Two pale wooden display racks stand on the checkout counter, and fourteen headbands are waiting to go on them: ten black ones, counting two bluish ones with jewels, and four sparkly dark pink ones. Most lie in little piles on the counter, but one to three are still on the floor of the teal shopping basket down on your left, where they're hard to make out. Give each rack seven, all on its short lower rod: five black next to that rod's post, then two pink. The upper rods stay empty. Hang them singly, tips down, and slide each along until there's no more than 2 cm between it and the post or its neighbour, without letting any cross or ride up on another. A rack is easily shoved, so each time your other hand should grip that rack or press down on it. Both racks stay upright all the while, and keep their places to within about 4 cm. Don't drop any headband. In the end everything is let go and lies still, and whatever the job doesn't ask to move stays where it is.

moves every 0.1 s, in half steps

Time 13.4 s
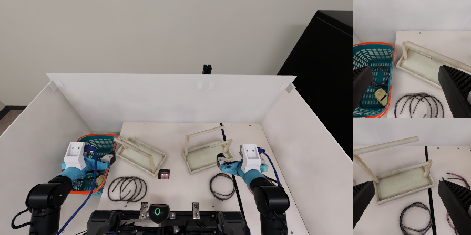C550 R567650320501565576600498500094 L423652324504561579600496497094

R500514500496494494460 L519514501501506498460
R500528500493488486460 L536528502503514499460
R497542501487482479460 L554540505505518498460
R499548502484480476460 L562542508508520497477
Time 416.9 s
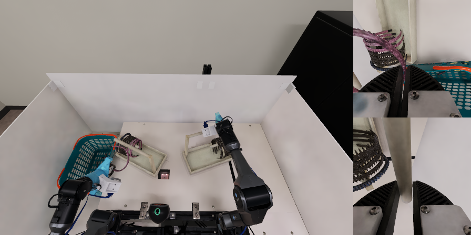C550 R567675378528577557473449582017 L426683319509582556461555426004

L571416538512486460498
L587416540509490456498
L590432533503494460498
L584446526500496468498
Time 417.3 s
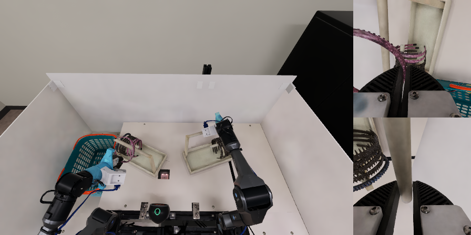C550 R567675378528577557473449582017 L440670323525576560477565428004

L579454524499496471498
L551470523499494480498
L554474522500494483498
L567474521501498481498
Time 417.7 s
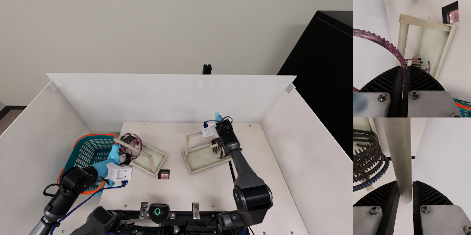C550 R567675378528577557473449582017 L451665324534574558484565426004

L582468521501498477498
L561474520501496481498
L564480518501496481498
L574482515499496480498
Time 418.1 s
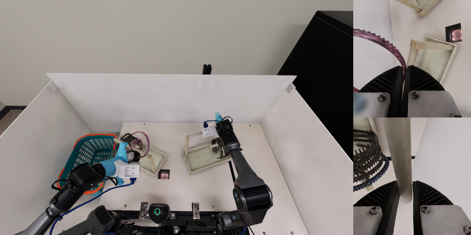C550 R567675378528577557473449582017 L462662324541571556490565425004

L587482514499498476498
L566484514501496481498
L568490513501496481498
L578496510499496480498
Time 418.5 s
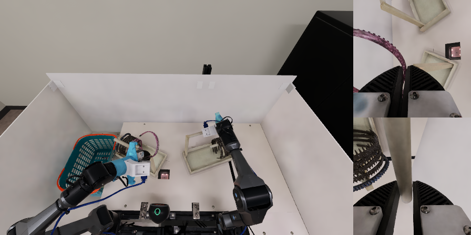C550 R567675378528577557473449582017 L473663324547570554496563423004

L591496509497496475498
L570496509499498480498
L571500507498498480498
L578506504498498480498
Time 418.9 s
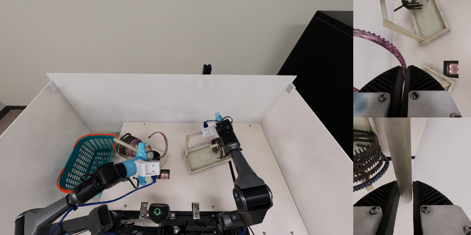C550 R567675378528577557473449582017 L485663324554566552502561421004

L590512502495498476498
L568512504496498483498
L568520502496498483498
L574526498495498481498
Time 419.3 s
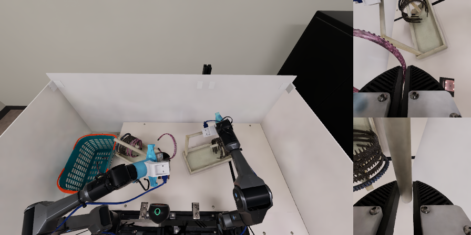C550 R567675378528577557473449582017 L496665322559563550509557418004

L588532497492500477498
L567524499494500483498
L566526497492500482498
L571530495491500479498
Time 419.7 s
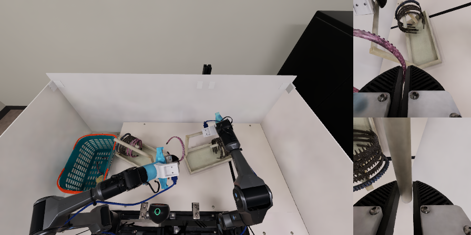C550 R567675378528577557473449582017 L507670321564560548514552416004

L585538494488502476498
L564530496492502484498
L564532498492502482498
L570536498489502478498
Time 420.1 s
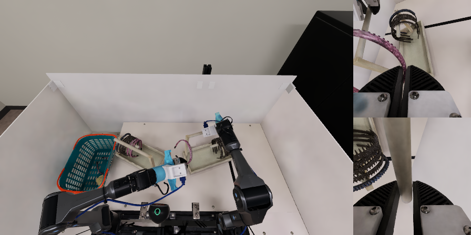C550 R567675378528577557473449582017 L517676320570557544519545413004

L579544498486502475498
L582550505485502474498
L581550514483500472498
L571544516485498474498
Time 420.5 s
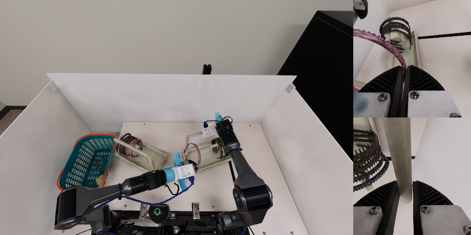C550 R567675378528577557473449582017 L529684320576551539523534409004

L566544525483498474498
L563546530483498472498
L559544530485500472498
L557548534485502474498
